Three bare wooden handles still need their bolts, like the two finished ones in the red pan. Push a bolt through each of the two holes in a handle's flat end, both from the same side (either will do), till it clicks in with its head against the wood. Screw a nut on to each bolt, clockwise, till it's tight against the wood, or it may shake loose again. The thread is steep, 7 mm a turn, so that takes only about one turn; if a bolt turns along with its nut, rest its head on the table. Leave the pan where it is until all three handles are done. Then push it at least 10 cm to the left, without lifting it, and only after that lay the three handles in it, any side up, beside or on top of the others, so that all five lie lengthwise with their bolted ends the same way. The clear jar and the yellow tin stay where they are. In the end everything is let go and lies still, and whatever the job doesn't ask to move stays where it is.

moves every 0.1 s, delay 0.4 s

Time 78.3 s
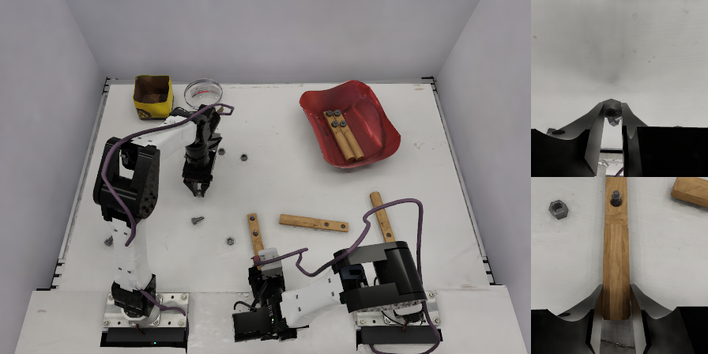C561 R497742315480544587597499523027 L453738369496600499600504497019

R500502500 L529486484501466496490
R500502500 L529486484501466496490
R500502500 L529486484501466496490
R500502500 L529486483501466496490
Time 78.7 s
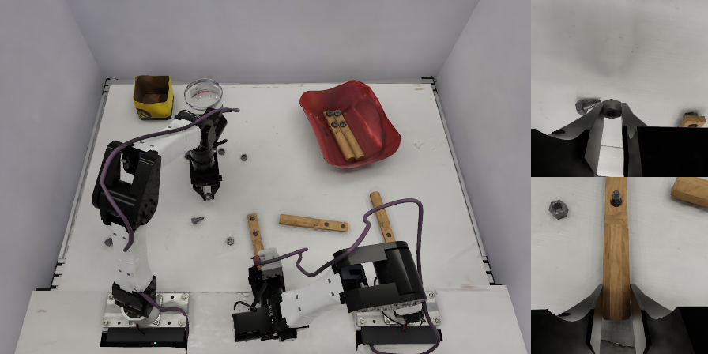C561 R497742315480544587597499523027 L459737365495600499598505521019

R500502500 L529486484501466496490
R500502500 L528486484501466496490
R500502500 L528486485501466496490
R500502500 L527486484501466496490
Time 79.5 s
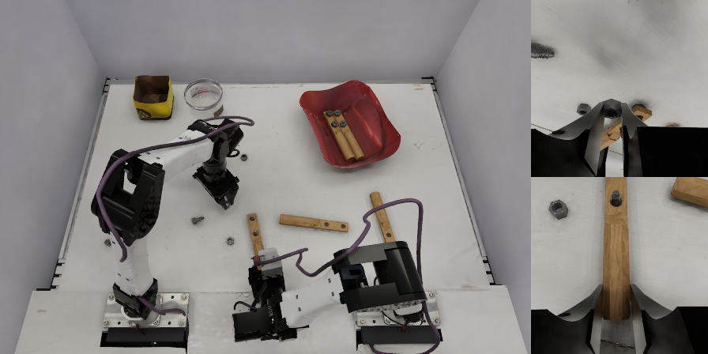C561 R497742315480544587597499523027 L471736358495600499572504569019

L524489483499466496490
L522489484500468496490
L518490487499473496490
L513494490499480496490
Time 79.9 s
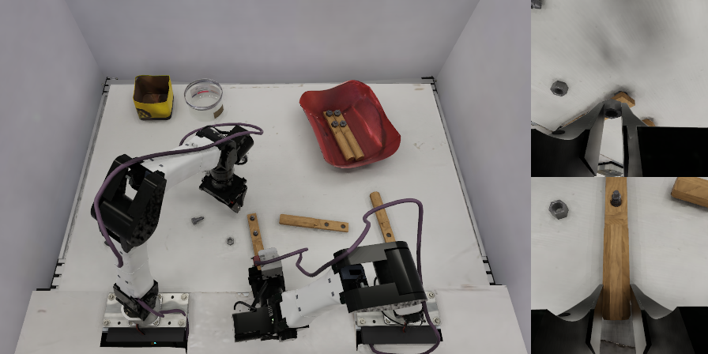C561 R497742315480544587597499523027 L478735355495600500550503587019

L509496493499487496490
L507499493499491496490
L508501493499494496490
L509502494500495496490
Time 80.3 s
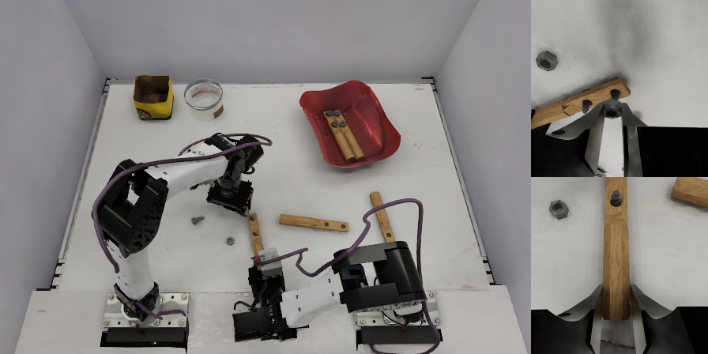C561 R497742315480544588597499523027 L483734352495600500529502596019

L509502494500496496490
L508500495499497496490
L507499495499497496490
L507497496499497496490
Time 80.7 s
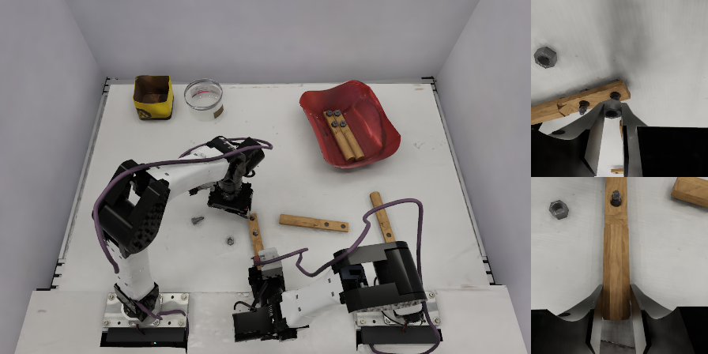C561 R497742315480544588597499523027 L483736351495600499524502597019

L506497495499497496490
L506497494498497497490
L506497494498497497490
L506496494498498497490
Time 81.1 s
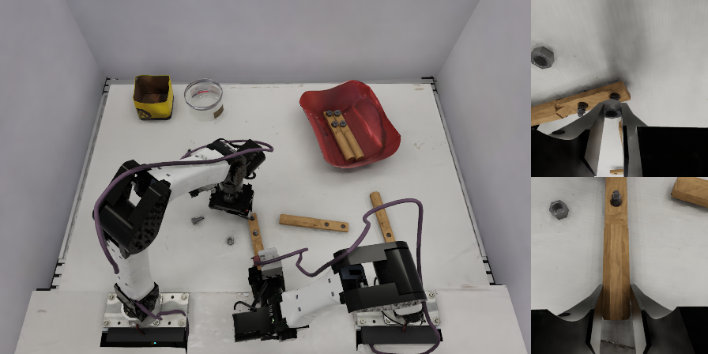C561 R497742315480544588597499523027 L483737351495600500523501597019

L505496495499499497490
L502497497
L501497499
L501496501
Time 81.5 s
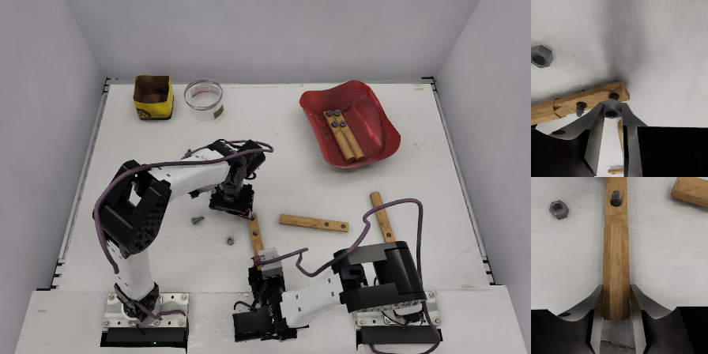C561 R497742315480544588597499523027 L484737351496600499522501598019

L501496502
L500498502
hold
hold
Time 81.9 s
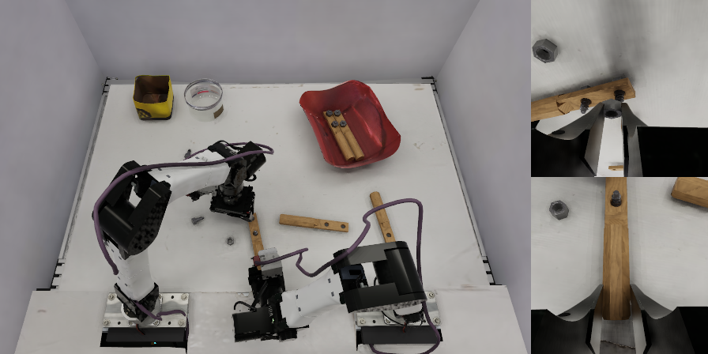C561 R497742315480544588597499523027 L485737349498600498521502598019

hold
L502501503
L505501504
L506501504
